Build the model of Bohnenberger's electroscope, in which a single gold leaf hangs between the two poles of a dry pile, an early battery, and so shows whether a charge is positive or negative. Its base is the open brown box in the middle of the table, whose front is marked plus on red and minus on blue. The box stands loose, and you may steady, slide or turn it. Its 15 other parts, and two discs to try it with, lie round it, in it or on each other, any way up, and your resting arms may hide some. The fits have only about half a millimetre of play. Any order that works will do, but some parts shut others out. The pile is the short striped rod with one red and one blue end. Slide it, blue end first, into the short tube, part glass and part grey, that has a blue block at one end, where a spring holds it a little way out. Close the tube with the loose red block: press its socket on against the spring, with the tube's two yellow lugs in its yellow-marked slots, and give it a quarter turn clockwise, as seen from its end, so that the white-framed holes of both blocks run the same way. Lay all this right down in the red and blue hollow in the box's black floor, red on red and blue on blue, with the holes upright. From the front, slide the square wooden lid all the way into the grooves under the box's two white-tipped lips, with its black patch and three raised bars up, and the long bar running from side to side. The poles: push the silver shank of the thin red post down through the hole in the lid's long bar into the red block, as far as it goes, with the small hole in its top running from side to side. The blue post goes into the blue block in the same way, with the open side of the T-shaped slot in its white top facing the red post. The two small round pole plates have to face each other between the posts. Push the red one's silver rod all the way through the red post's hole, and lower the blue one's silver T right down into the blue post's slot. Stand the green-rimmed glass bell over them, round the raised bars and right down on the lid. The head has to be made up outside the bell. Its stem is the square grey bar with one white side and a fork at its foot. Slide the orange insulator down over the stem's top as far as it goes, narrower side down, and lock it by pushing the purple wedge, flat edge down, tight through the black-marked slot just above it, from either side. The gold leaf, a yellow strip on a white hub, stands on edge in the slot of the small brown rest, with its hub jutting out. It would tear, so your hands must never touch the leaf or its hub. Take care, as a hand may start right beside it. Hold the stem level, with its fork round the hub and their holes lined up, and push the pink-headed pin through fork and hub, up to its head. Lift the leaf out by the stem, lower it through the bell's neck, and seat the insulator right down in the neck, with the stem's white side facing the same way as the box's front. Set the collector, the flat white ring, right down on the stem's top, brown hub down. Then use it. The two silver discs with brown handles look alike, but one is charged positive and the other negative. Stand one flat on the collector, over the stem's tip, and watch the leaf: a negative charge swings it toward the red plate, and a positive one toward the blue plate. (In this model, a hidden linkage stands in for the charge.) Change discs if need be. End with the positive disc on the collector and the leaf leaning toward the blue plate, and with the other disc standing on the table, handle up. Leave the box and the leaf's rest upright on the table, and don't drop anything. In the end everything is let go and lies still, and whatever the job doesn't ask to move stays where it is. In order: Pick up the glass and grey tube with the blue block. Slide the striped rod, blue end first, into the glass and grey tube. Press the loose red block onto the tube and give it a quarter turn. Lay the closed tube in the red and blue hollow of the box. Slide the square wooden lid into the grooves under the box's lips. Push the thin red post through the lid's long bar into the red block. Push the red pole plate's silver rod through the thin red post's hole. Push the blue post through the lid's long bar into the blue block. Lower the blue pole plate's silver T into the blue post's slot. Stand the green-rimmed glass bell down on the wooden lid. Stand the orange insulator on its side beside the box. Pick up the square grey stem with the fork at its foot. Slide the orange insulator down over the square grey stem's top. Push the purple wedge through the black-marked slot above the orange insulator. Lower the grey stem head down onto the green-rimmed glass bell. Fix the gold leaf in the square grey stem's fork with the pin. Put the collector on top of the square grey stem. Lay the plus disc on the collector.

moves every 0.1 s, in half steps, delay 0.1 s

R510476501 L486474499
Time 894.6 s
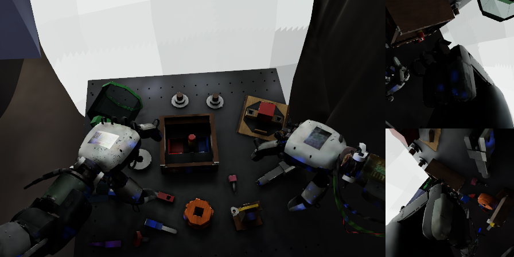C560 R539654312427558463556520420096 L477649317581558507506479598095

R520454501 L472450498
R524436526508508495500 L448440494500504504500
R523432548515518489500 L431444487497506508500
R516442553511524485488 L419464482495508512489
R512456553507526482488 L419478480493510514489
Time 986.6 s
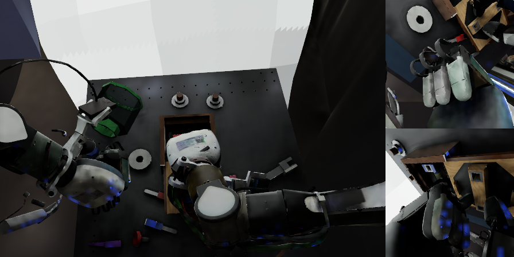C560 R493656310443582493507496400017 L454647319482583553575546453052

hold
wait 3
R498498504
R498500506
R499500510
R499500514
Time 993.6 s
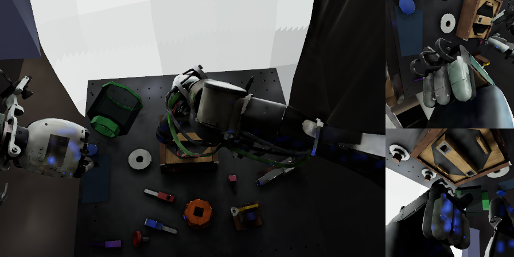C560 R484642332416555497479462410028 L435644318485599499599515506051

R493508483475526516500
R493508481473526516500
R495508484473528516500
R495508484473528514500
R497508486475528514500
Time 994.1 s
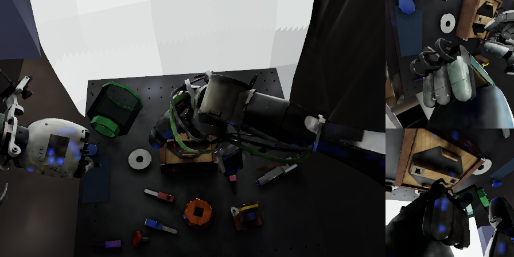C560 R481643328409541507467440427028 L435644318485599499599515506051

R497508486473528512500
R497508486473528512500
R497506488473528512500
R497508486473528510500
R499508488473530510500
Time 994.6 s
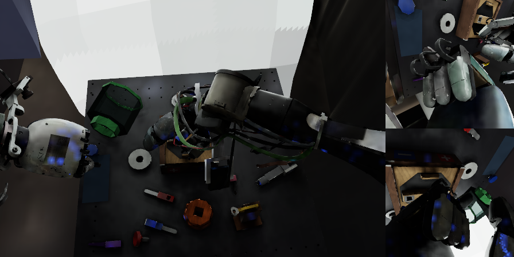C560 R479643325408532521461422452028 L435644318485599499599515506051

R501506490473528510500
R501506490473528510500
R501504492473530508500
R501506490471528508500
R501506490471528506500
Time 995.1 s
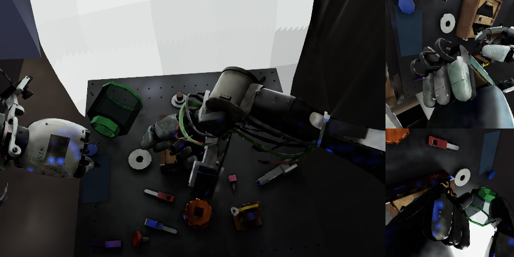C560 R477643323413530539461409484028 L435644318485599499599515506051

R502506494471530506500
R503504492471528506500
R503504492471528506500
R505506492472528504500
R505506492472528504500
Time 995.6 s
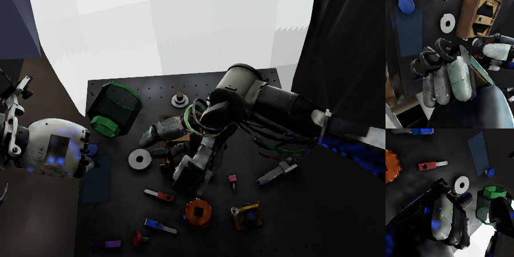C560 R477642322421535551466407513028 L435644318485599499599515506051

R507506490472528502500
R507504490470528502500
R505504490470528502500
R505506490470528502500
R507506488470526502500
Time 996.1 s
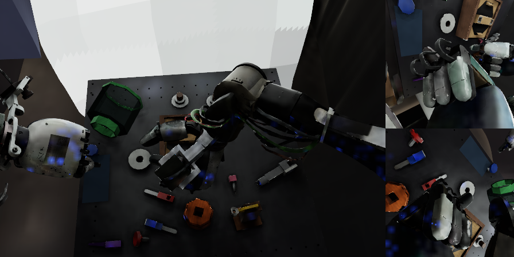C560 R477642320436548560478414545028 L435644318485599499599515506051

R507504488468526502500
R509504489468526500500
R509504489468526500500
R507504486468524498500
R507504486468524498500
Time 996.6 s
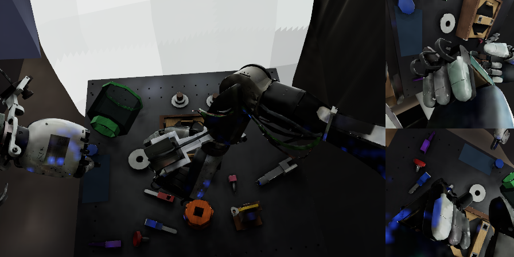C560 R478642318448562558490428568028 L435644318485599499599515506051

R505502490480514499500
R504504494492504499500
R504504498
R504504498
R502504496
R502504496
R502504496
R502504498
R502504498
R502504498
R502502496
R500502496
hold
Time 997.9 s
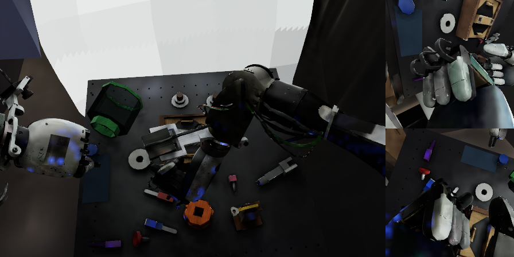C560 R479643317453569555496436576028 L435644318485599499599515506051

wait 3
R503500492486510499500
R505500486474518498500
R505496484468520498500
R507496486468522498500
R507498484468522498500
R507500482466520496500
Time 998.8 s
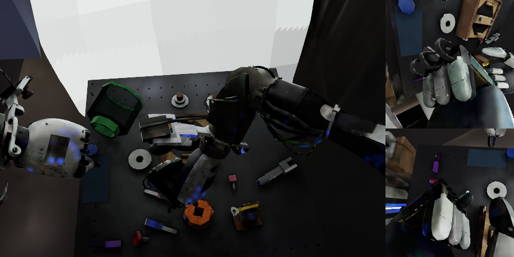C560 R479642313463582544509456589028 L435644318485599499599515506051

R511508483466518494500
R511512483466518494500
R514526479467518490500
R516534477467516490500
R516540477469514490500
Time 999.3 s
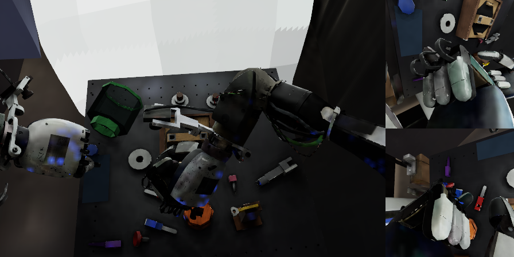C560 R483646308476595520524486596028 L435644318485599499599515506051

R516540479475510490500
R511534485481508491500
R505520490488504495500
R500516496
R500518498498502500500
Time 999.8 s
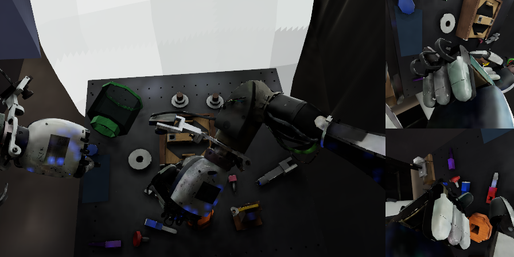C560 R485652304482598507530498596028 L435644318485599499599515506051

R500520498
R500518500
R500516500498500500500
R500516500
R498516500
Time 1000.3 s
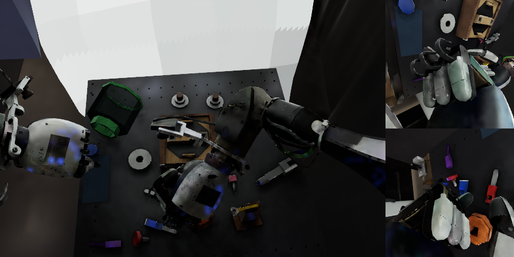C560 R486656304483598506530499595028 L435644318485599499599515506051

R498512498
R498506500
hold
hold
hold
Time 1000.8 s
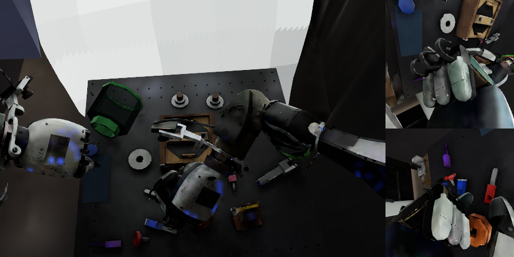C560 R486658304483598506530499595028 L435644318485599499599515506051

hold
R498512502504500498500
R500520504506500496500
R500524504506500496500
R500520502506500496500
R500518502504500498493
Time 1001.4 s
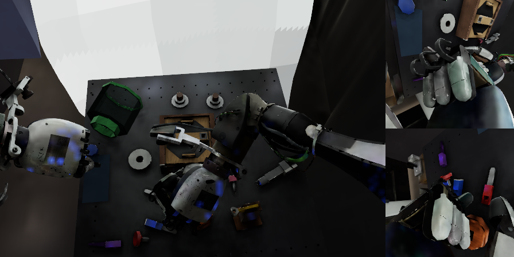C560 R486661305485598509530496595028 L435644318485599499599515506051

R500516500502500498493
R500516498
R500516500
R500514502
R500508502
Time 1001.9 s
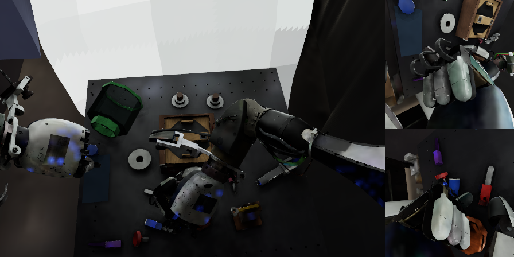C560 R485665305485598510530495595026 L435644318485599499599515506051

hold
hold
hold
R502504502
R502508500
R502512500
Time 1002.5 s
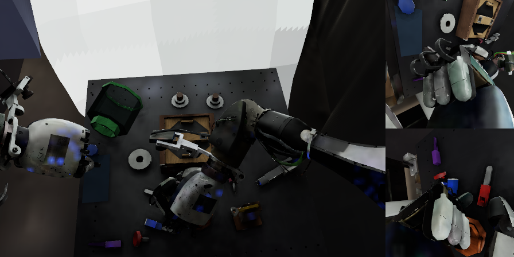C560 R485666305485598510530494595026 L435644318485599499599515506051

R502512500
R500510500
R500510500
R500500500
hold
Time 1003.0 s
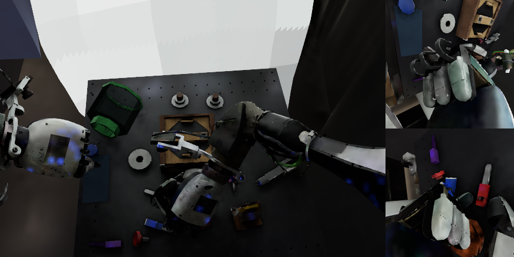C560 R486667305485598510530495595026 L435644318485599499599515506051

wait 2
R500500502
R502498504502500500500
R502502504502500500494
R502506502502500500494
R500506502500500500490
R500506502500500500493
R502504500500500500492
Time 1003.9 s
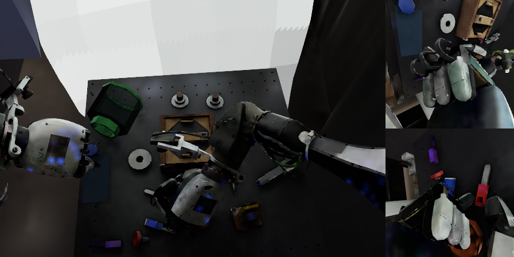C560 R485668305485598511530494595018 L435644318485599499599515506051

R502504500500500500494
R502504500500500500494
hold
hold
hold
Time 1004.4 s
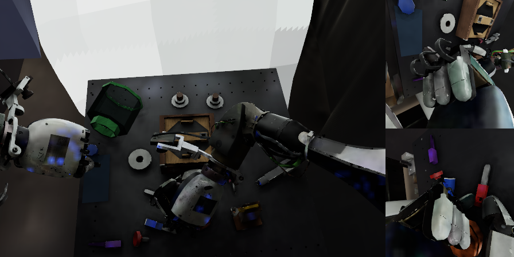C560 R485668305485598511530494595012 L435644318485599499599515506051

hold
R502502500500500500491
R502502500500500500491
R502502500500500500491
hold
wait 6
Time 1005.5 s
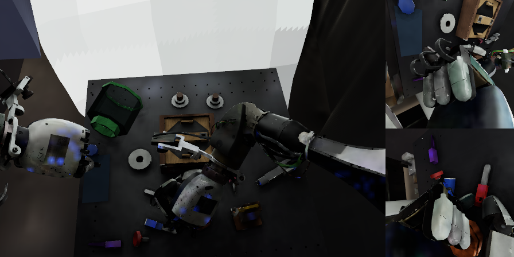C560 R485668305484598511529494595011 L435644318485599499599515506051

hold
R498472502
R496442502502498500491
R481412513515492509491
R464392521527488516492
R460390523533486518492
R458390521535486519492
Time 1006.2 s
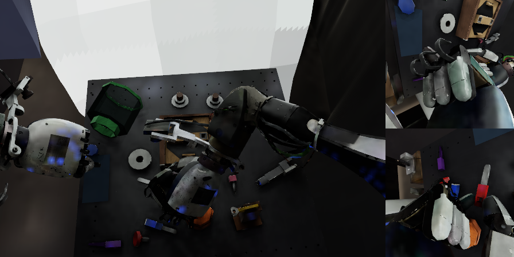C560 R481652309479595524525481595011 L435644318485599499599515506051

R470406524537488515492
R478420524537488513492
R490446529538488507492
R497466534540490503492
R503482536540492501492
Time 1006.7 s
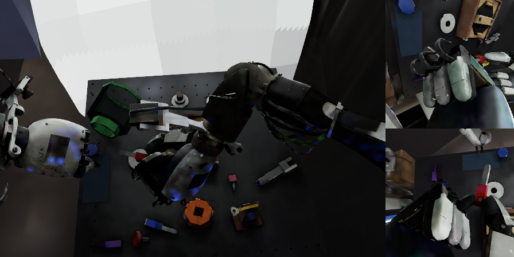C560 R478637316470582548518455588011 L435644318485599499599515506051

R507488537538492499492
R511494539538490497492
R513498539538490497492
R515502537536490495492
R515504537537490493492
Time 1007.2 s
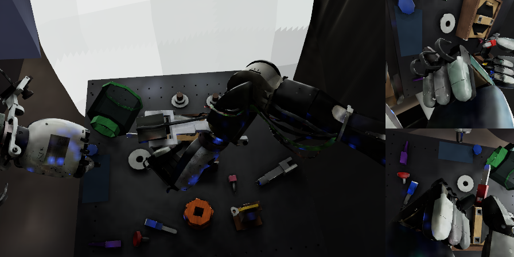C560 R481638326468562571510427568011 L435644318485599499599515506051

R515506535537488493492
R514502533537488493492
R512500531535486493492
R510496527535484493492
R508494525535486493492
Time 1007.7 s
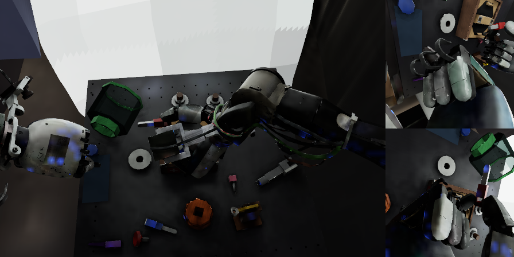C560 R485640336463539584497409541011 L435644318485599499599515506051

R506492523535484493492
R505492520533482492492
R505490518533482492492
R503488516533482490492
R501486512533480490492
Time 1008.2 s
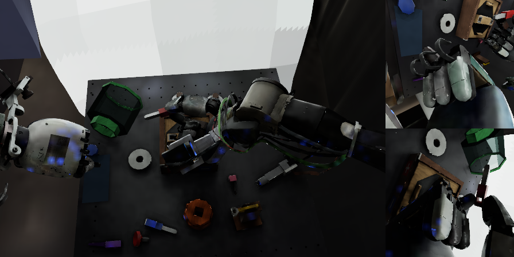C560 R487639342453516587485402510011 L435644318485599499599515506051

R497486508533478490492
R497486508531480490492
R498486504531480490492
R496484502531478490492
R494486498529476490492
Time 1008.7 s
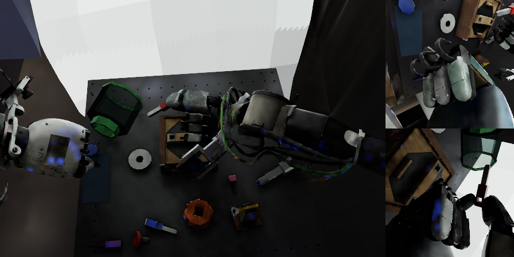C560 R487636345438497579476405478011 L435644318485599499599515506051

R494486496529476490492
R492486493529478490492
R493486491529478490492
R491488487529476488492
R491490485529476488492
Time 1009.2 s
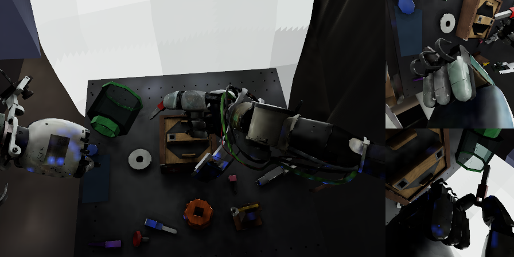C560 R486634344423486562474418449011 L435644318485599499599515506051

R491490483527476488492
R491492481527474488492
R491492481525476488492
R493494483521480490492
R493494485517484493492
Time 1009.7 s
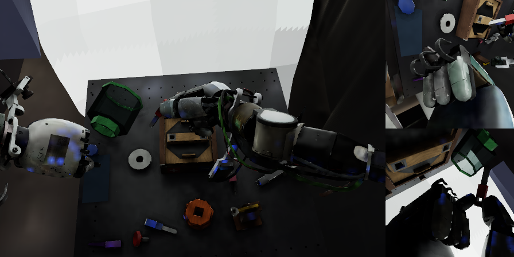C560 R484633340409484539479438425011 L435644318485599499599515506051

R493496485515486493492
R495496484515486491492
R495496484515484491492
R495494488510488495492
R498494496504496498492
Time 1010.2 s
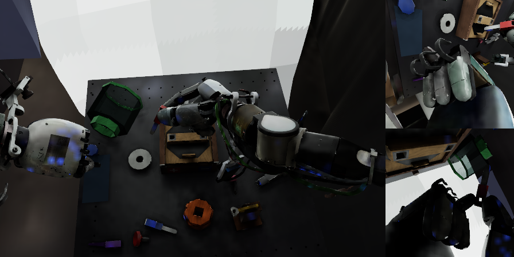C560 R483633337404487525485449416011 L435644318485599499599515506051

R498494498
R498496500
R498494500
R498494500
R498494500
R498494500
R498494500
R498496500
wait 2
R497500490510490495492
R495502480523480488492
R496506472525474484492
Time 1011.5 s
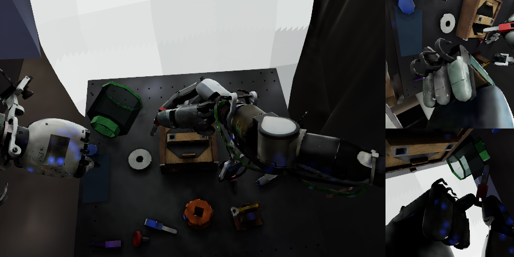C560 R483633336403488520487454412011 L435644318485599499599515506051

R498510470523472484492
R500510474525474484492
R503510480525476484492
R509508493527478482492
R512506503529480482492
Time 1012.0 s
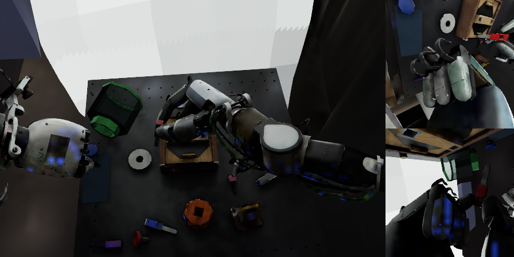C560 R482635330400502496503477403011 L435644318485599499599515506051

R516504521527486482492
R520504530523490484492
R518500531519494487492
R512508521513498493492
R507512513506498496492
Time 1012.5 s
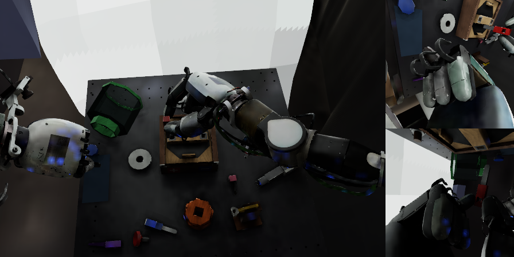C560 R485636334402517487512496401011 L435644318485599499599515506051

R506516506504498496492
R506518506
R502518504504498498492
R502518506
R502516504502500496492
